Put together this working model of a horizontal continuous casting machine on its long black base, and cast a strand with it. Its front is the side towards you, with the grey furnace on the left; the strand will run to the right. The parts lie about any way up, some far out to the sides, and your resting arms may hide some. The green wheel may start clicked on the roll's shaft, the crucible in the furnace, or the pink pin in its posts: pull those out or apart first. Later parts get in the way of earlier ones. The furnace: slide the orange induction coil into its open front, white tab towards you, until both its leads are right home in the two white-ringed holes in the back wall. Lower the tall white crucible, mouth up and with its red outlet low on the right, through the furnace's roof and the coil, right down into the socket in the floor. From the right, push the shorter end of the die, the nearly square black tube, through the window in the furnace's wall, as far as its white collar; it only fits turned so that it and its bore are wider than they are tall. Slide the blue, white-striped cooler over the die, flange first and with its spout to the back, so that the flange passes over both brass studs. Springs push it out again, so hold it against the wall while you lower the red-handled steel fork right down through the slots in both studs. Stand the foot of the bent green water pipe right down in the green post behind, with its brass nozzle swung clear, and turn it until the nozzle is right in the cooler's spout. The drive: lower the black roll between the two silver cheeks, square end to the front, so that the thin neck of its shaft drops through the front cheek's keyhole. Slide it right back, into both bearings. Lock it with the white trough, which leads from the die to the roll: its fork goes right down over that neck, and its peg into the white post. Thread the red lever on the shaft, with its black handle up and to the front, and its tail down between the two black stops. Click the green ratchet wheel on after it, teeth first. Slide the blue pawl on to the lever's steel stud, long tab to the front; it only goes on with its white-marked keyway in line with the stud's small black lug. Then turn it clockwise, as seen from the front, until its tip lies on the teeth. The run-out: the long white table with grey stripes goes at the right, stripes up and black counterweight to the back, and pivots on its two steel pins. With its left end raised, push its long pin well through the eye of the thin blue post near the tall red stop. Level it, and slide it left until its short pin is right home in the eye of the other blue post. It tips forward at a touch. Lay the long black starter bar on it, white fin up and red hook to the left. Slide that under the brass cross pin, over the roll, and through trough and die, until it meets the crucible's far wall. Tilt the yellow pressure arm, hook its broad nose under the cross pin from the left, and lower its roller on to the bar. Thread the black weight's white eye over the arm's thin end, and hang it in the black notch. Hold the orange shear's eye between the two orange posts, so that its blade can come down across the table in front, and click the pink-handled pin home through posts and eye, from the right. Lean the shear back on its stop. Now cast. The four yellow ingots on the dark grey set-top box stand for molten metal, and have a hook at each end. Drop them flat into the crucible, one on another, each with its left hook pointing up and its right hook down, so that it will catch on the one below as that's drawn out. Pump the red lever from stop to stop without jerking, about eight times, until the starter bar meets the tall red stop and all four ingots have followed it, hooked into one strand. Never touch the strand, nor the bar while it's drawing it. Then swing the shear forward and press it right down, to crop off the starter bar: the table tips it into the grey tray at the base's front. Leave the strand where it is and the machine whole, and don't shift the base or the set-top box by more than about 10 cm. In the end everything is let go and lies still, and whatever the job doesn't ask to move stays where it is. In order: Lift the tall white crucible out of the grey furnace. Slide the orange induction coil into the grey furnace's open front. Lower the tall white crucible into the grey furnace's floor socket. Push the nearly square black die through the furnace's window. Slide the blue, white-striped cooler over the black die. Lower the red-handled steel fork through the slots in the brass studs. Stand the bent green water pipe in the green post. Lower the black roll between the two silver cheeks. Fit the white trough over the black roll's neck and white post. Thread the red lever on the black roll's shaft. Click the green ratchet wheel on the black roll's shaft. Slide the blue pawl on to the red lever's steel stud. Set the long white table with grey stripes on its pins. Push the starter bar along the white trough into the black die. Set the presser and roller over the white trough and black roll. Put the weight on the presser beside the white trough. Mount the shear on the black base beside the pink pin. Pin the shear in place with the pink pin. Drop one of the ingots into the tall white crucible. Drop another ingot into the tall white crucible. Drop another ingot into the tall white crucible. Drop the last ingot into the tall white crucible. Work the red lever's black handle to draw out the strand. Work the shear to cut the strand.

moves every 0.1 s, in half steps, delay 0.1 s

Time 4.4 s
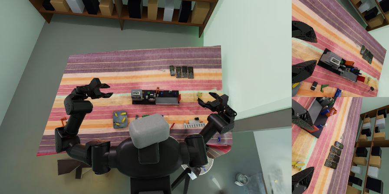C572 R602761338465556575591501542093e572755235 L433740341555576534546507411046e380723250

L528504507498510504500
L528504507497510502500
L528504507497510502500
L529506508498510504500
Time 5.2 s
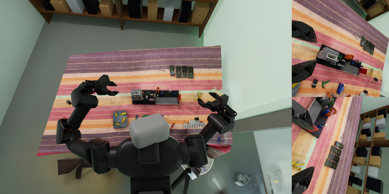C572 R602761338465556575591501542093e572755235 L444742344555580524533506406046e381719260

L525516506497512502500
L522516506495512504500
L523518507498510504500
L520514507500508503500
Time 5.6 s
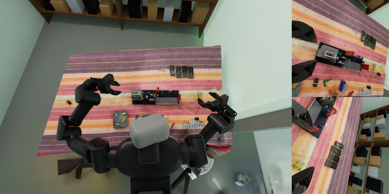C572 R602761338465556575591501542093e572755235 L449745345555581518525505403046e383718264

L516518505497508502500
L515520506497510502500
L516524505498510504500
L518524504498510504500
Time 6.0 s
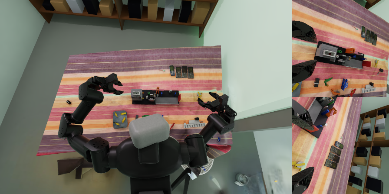C572 R602761338465556575591501542093e572755235 L453749346555583514519504402046e384718268

L518524504497510502500
L516524505497508502500
L516524505498508504500
L512516503498506501500e501490512
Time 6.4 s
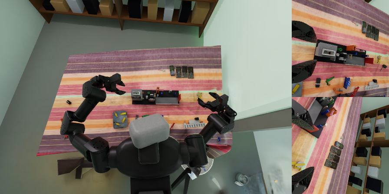C572 R602761338465556575591501542093e572755235 L456754347553584509512503401046e387719270

L510514503498506501500e500490510
L504516505498506504500
L510518503498506504500
L510516503498506501500
